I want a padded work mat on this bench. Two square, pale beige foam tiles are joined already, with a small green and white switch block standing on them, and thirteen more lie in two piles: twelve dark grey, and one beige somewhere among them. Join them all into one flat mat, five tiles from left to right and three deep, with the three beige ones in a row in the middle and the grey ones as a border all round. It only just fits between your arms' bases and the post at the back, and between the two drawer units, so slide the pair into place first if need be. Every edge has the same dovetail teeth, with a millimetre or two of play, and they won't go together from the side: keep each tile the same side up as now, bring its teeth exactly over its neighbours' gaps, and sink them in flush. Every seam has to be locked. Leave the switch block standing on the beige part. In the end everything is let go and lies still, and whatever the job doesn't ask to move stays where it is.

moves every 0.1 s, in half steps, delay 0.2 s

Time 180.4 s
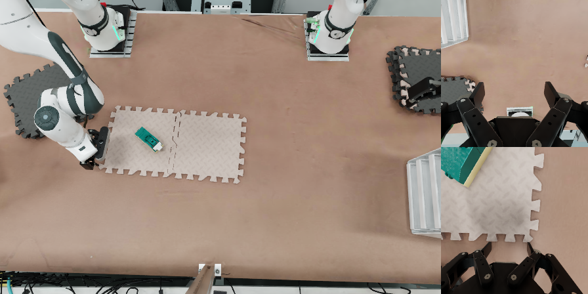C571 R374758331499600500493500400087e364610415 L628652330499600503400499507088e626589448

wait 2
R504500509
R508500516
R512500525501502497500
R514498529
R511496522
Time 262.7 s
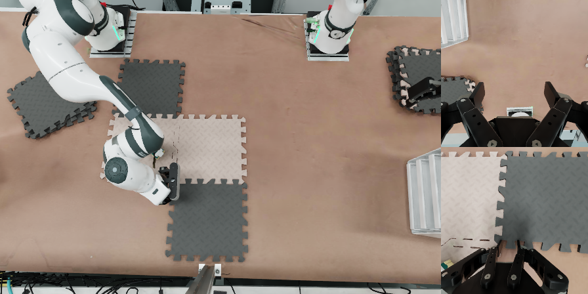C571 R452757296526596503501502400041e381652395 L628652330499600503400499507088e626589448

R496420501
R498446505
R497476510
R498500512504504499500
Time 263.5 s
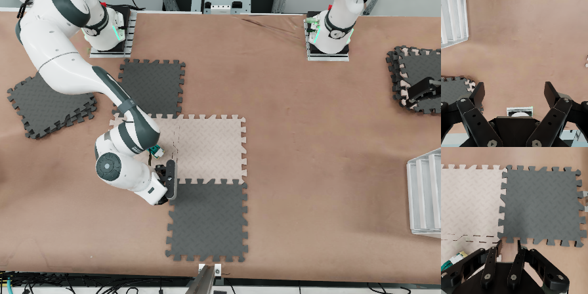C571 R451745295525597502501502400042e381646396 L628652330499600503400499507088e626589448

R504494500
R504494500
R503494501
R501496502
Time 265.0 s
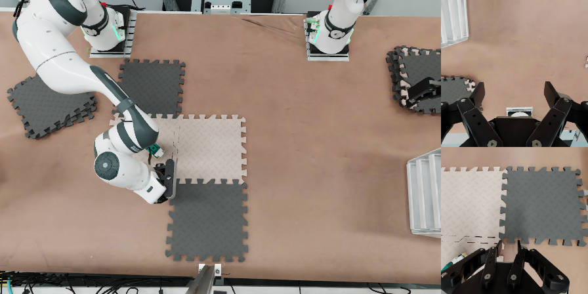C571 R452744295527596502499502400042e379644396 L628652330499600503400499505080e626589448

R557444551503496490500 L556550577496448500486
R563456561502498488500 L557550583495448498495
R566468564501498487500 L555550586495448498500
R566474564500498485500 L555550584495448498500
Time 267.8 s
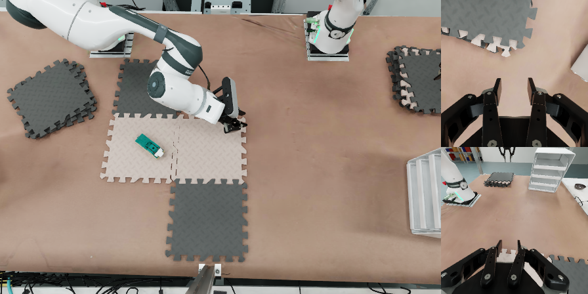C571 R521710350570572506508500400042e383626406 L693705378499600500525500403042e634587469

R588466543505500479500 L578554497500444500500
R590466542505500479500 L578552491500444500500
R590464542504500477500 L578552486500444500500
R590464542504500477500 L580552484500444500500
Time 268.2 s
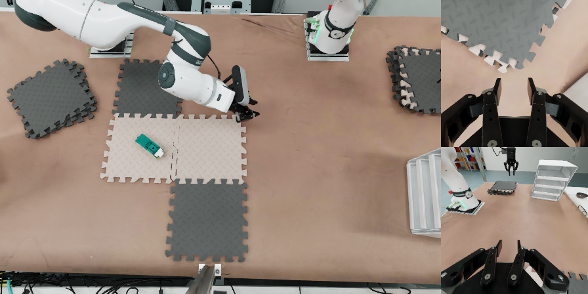C571 R532706358575566507509500400042e386627406 L703713381500600500550500413042e637588461

R591464539504498477500 L580552479500444500500
R591464539505498479500 L580552479500444500500
R591462535505500479500 L580550475502444499500
R594460532504500477500 L581550472501444497500
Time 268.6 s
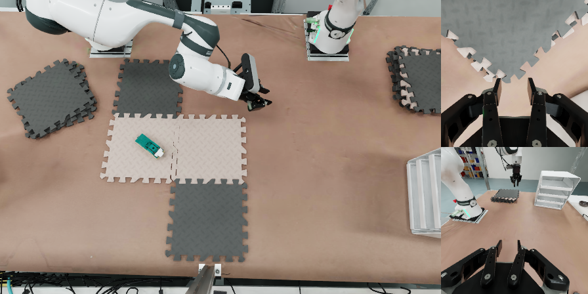C571 R542703367580560508511500401042e390630406 L713719379500600500572500430042e641590451

R593460530504500477500 L583548469501444497500
R593462528504500477500 L582548468499444498500
R571472511504500483500 L583548469500444500500
R549482493504500488500 L583548471500444500500
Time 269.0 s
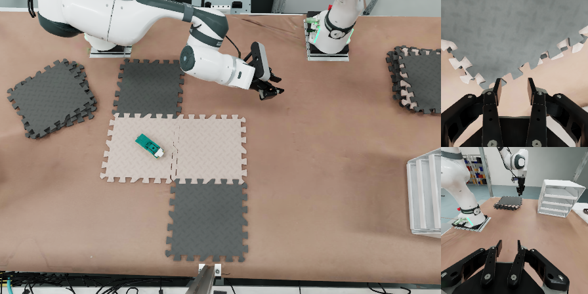C571 R553698376584553510512500401042e394633406 L723726376500600501588500453042e645594439

R532488479501502491500 L563536479500460500500
R522488474501502491500 L557534480502464499500
R520488475500502494500 L546528482500466500500
R520490479500500494500 L545526482501466502500
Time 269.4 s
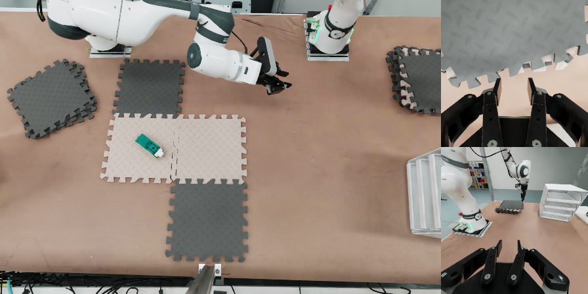C571 R558697379586550511512501401042e398635406 L733731373501600501597500475042e650600430

R519492482500500494500 L536520488501474502500
R515494488 L531520492501476502500
R510498494 L527518492499478503500
R506500498 L523516493500480504500
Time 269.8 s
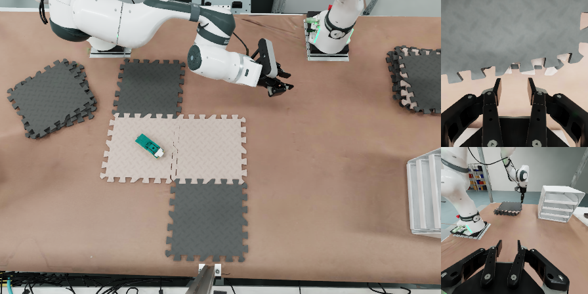C571 R560695377587548510511501401042e398637406 L739734371502600501599499489042e653604425

L521514494500482504500
R498498505 L521514494501482504500
R498496505 L521514494501482502500
R495498504 L519514495499484503500
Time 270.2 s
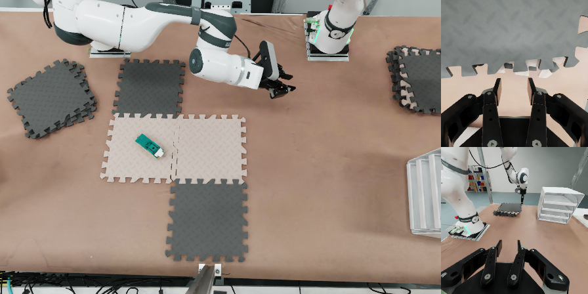C571 R561696376588547510511501401042e399640405 L742736370501600501600499497042e654606422

R494500502 L514512497500488504500
R494500500 L510510498500492504500
R494500500 L506506500500494504500
R494500500 L504504500
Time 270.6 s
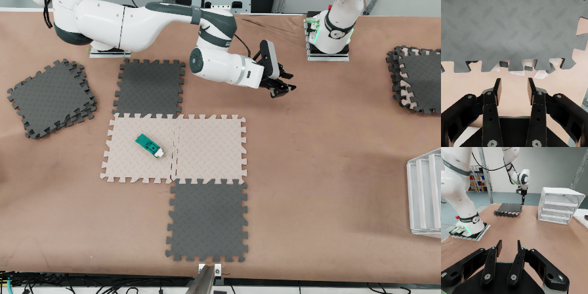C571 R561695376588547511512501401042e399640405 L744737369501600501600499503042e655608421

R494500500 L503504501
R494500500 L503504501
R494500500 L503504501
R494502500 L504504500
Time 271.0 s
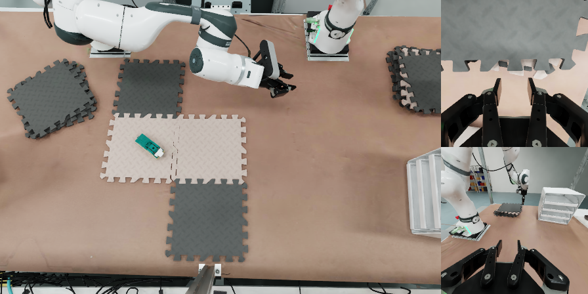C571 R561695376588547511512501401042e399639405 L744738369501600501600499504042e656609420

R494502500
R494504500
R494504502
R496504501
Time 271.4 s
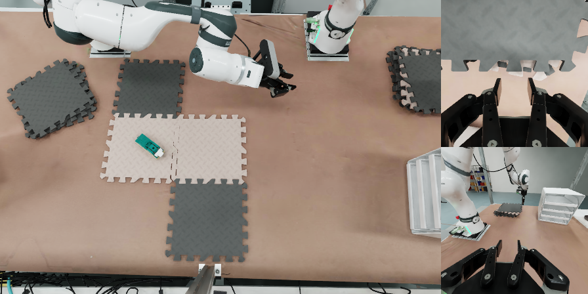C571 R561695376588547511512500401042e399639405 L745738369500600501600500505042e656609420

R496504501
hold
hold
hold
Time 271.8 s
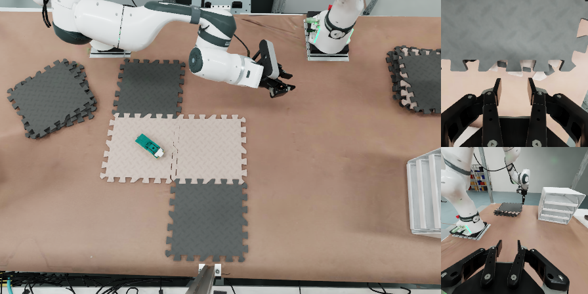C571 R560695376587547511512500401042e399639405 L745738369500600501600500505042e656610419

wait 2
L501508513
L503516523
L503518523
L501526519
L501530513
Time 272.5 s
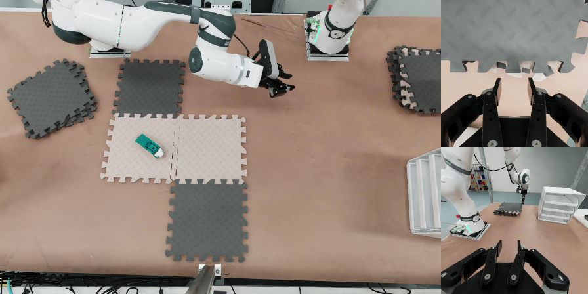C571 R560695376587548511512500401042e398639405 L745739370499600501600501506042e656610419

L500528506
L499528503
L502526499
L502522499
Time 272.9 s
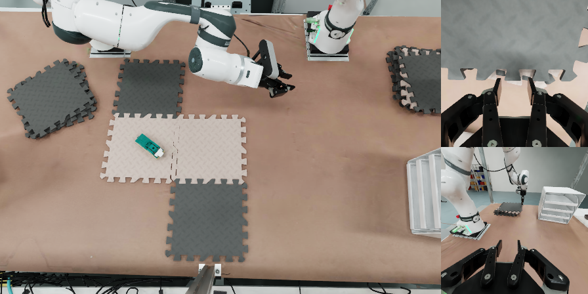C571 R560695376587548511512501401042e398639405 L745741372498600502600502506042e657611419

L503520497
L503518497
L503518497
L503518497
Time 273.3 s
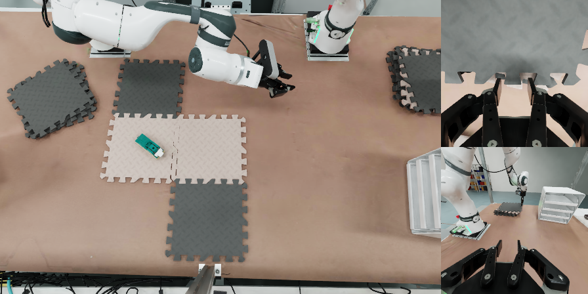C571 R560695376587548510512501401042e398639405 L745744372498600502600502506042e658612418

L503518497
L503516497
L503514497
L503512497
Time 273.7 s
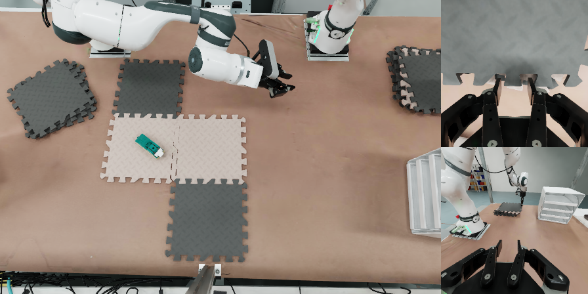C571 R560695376587547510512500401042e398639405 L745745372498600502600502506042e658612417

L503510497
L501510497
L498506501
L499504503
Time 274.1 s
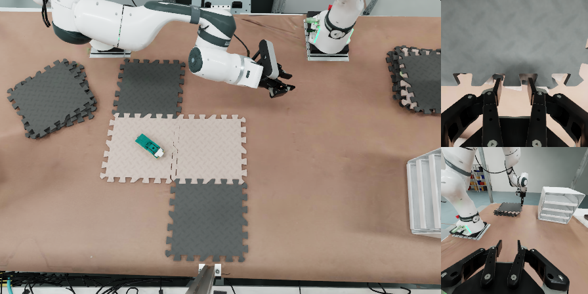C571 R560695376587547510512500401042e398639405 L745746372499600502600501505042e658613417

L499500503
hold
hold
hold
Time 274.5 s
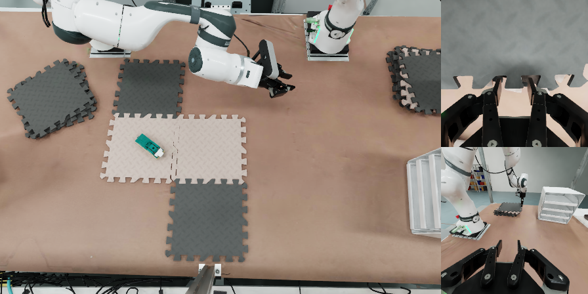C571 R560695376587547510512500401042e398639405 L745747372500600501600500505042e659613417

L497498499500500500460
L497498499500500500460
L497498499500500500460
L494498502501500502473
L494498502501500502474
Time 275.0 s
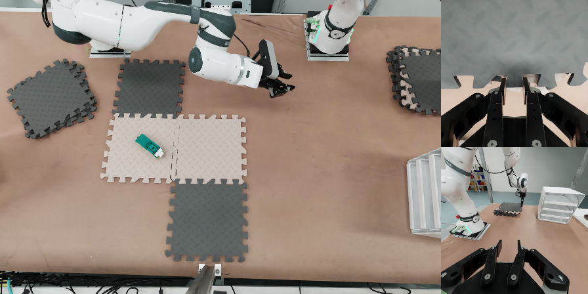C571 R560695376587547510512500401042e398639405 L746747372500600501600500505027e659613417

L494498502501500502474
L494498502
L494498502
L494498502
L494498502
L494498502
L494498502
L494498502
L496500501
hold
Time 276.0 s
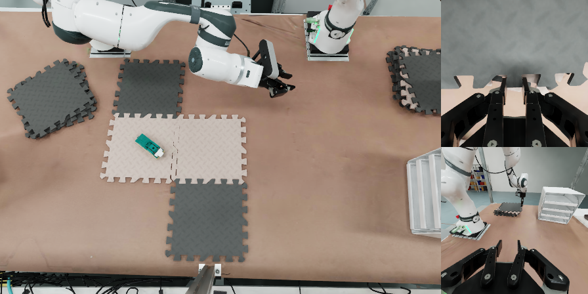C571 R560695376587547510512500401042e398639405 L746747372500600501600500505026e659613417

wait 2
R496502495e498498501
R483504483499502503500e491490499
R462508463500504504500e478478500
R432510441499504509500e463462499
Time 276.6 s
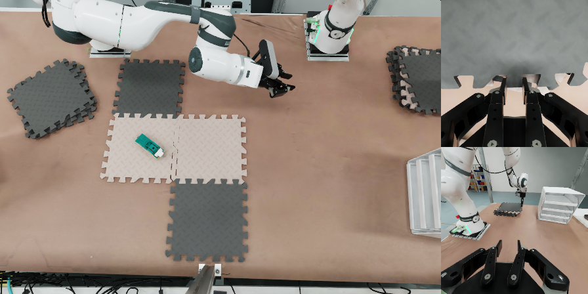C571 R560695376587548510511500401042e398638405 L745747372499600501600501505026e659613417

R399512419498506512500e445444502
R367516404500506515500e429428505
R339518398500508517500e418416511
R315520397501510519500e411408520
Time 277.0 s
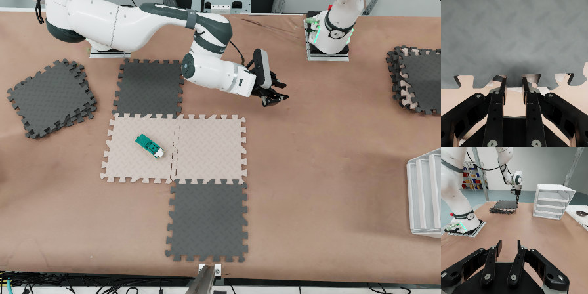C571 R553698366586550506506500400042e395636405 L745747372499600501600501505026e659613417

R296522398501512519500e409402532
R279522404502514516500e409400542
R269518411503518514500e414398554
R264512421503520512500e420400564
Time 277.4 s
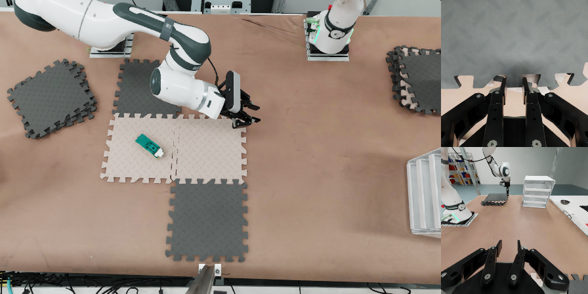C571 R527702346583556499497501400042e383625406 L745747372499600501600501505026e659613417

R264504432502522510500e427404572
R271498444502524506500e438410578
R282490455501526502500e448418581
R297484466498526501500e460426583
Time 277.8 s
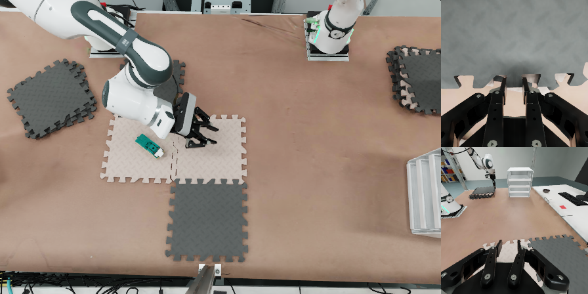C571 R491705329578561488483503401042e371613413 L745747372499600501600501505026e658613417

R318480475497524499500e469434579
R343476485495522498500e479444573
R375474494494518496500e487454565
R409474499493512494500e493464554
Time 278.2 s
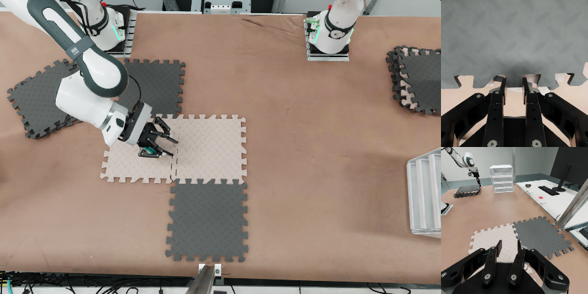C571 R458706319574562475466503406042e364604422 L745747372499600501600501505026e658613417

R449476507493506494500e499474541
R483478511496500495500e504482526
R507478512496496495500
R520480512496494495500
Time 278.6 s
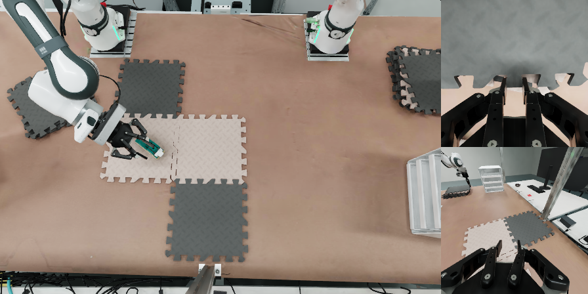C571 R440705317571562467457501410042e362599429 L745747372499600501600501505026e658613417

R522480511495494493500
R522480511497494493500
R522480511497494493500
R518482508496496495500
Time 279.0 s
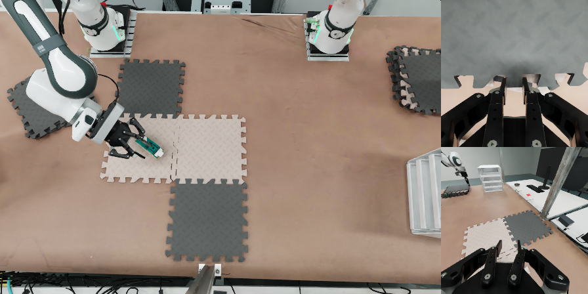C571 R439704317571562466457501410042e362599430 L745747372499600501600501505026e658613417

R512486504
R507494502
R503498503
hold
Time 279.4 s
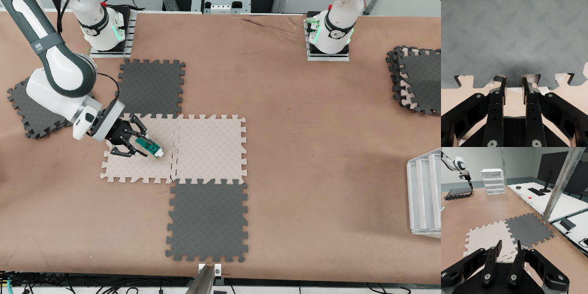C571 R442702318573559467458500409042e362598431 L745747372499600501600501505026e658613417

hold
hold
hold
hold
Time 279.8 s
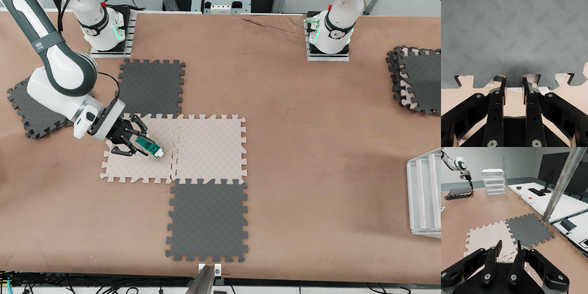C571 R442702319573559467458500409042e362598431 L745747372499600501600501505026e658612417

L502476499
L500454500
L480440497499502498490
L457432495500504500490
L429444494500508500490
L410458495502508499490
L400470499502510499490
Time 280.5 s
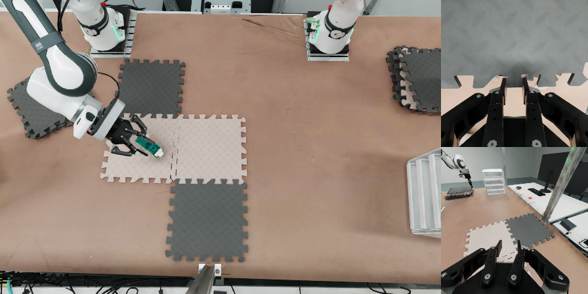C571 R442702319573559467458500409042e362598431 L743741371500600501600500503026e655609419

L402478498501510497490
L409480497499512496490
L412480496498512494490
L415478497498514494490
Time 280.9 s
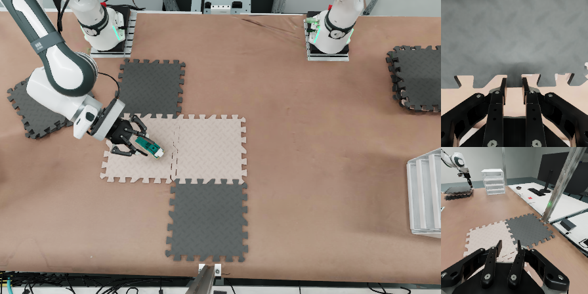C571 R442702319573559467458500409042e362598431 L727739370498600502600502498026e648603424

L416476494496516495490
L416474494496516495490
L415474493496518495490
L417474492496518495490
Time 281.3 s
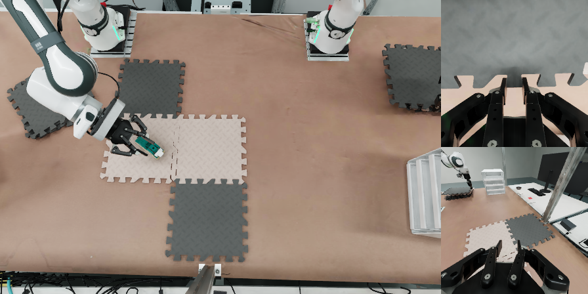C571 R442702319573559467458500409042e362598431 L712739370498600503599503490026e643598429

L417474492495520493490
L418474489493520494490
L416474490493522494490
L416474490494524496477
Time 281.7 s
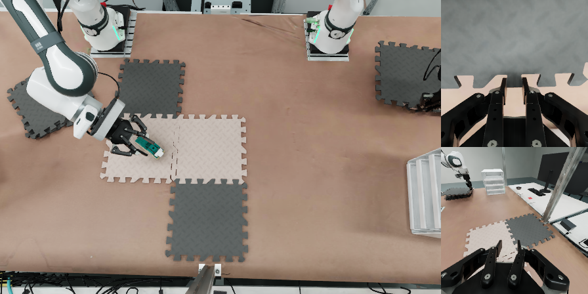C571 R442702319573559467458500409042e362598431 L698738370498600504598503479024e639594435

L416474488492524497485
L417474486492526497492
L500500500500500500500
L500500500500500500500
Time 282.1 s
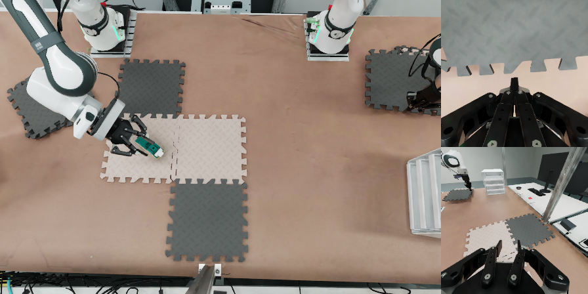C571 R442702319573559467458500409042e362598431 L683737371498600505594503467000e636592441

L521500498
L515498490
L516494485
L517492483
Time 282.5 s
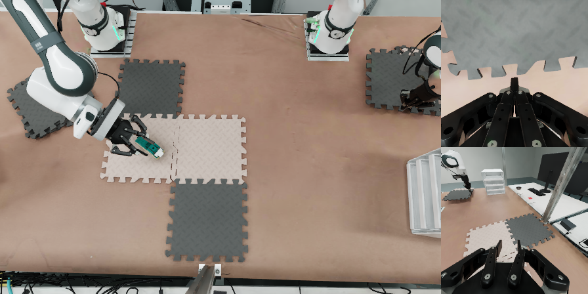C571 R442702319573559467458500409042e362598431 L680738373497600505594504465000e635591443

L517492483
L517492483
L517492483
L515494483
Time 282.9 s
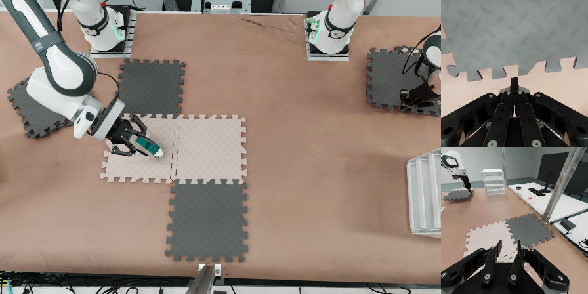C571 R442702319573559467458500409042e362598431 L680738373497600505594504465000e635591443

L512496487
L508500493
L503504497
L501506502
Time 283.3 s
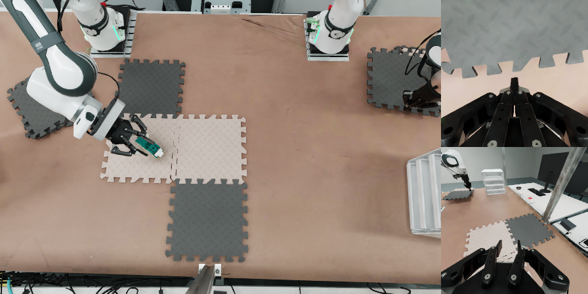C571 R442702319573559467458500409042e362598431 L681737371498600504594503465000e636591443

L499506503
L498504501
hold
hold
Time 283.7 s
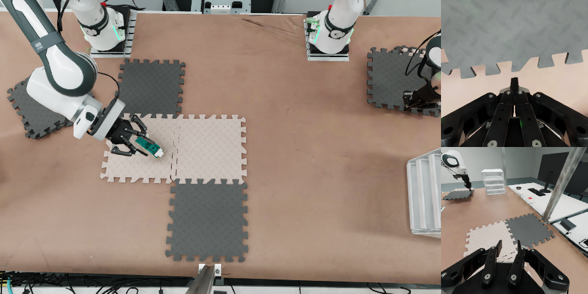C571 R442702319573559467458500409042e362598431 L682737371498600505594503465000e636591442

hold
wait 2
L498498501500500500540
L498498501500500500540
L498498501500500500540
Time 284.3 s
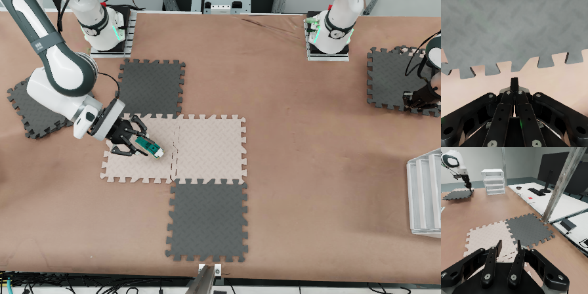C571 R442702319573559467458500409042e362598431 L682737371499600505594503465001e635591442

L498498501500500500528
L498498501500500500516
hold
hold
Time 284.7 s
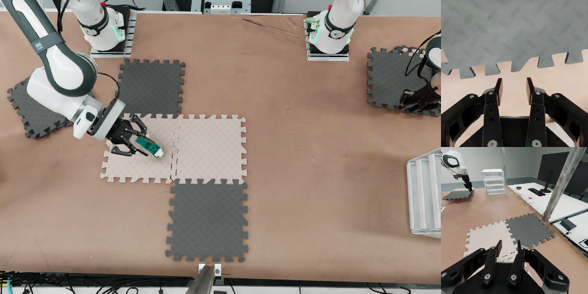C571 R442702319573559467458500409042e362598431 L682737371499600505594503465040e636591442

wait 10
L518502502498494501500
L536506503497488499500
L558512505496482500500
L574518503495478498500
L565520500497482497500
